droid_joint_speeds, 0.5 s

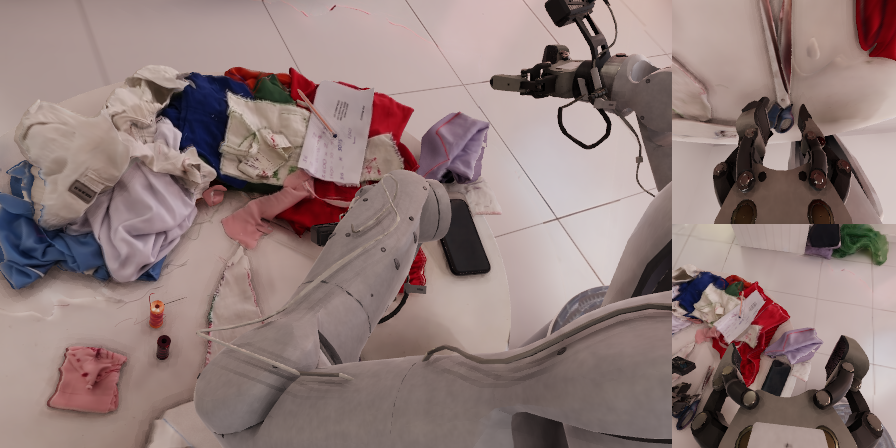R joints -90 -80 93 -126 -77 -4 64, 453 -242 298, 79 13 -60, 16 -99 -1, 121. L joints 56 -70 -22 -85 43 45 -80, 243 82 48, -17 2 -99, -19 -98 1, 36. Camera 62 462 822, 36 -46 -81, -44 -85 28

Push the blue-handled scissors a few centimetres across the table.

[0.00, 0.00, 0.00, 0.00, 0.00, 0.00, 0.00, 0.00, 0.00, -0.01, 0.00, 0.04, -0.01, -0.02, 0.03, 0.68]
